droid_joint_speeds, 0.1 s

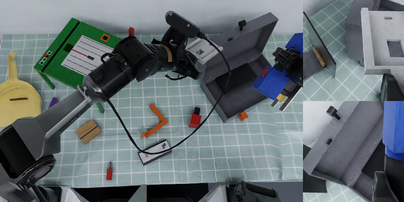R joints -16 64 -71 8 57 18, 308 -354 334, 68 -7 -73, -43 -84 -32, 38. L joints -50 107 -110 -3 51 -7, 334 -115 312, 43 -59 -69, -72 -68 13, 26. Camera 0 2 847, 37 -3 -93, -1 -100 3

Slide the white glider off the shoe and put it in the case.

[-0.44, -0.62, 0.42, -0.41, 0.10, -0.45, 1.00, -0.38, 0.58, -0.32, 0.38, -0.39, 0.27, 1.00]
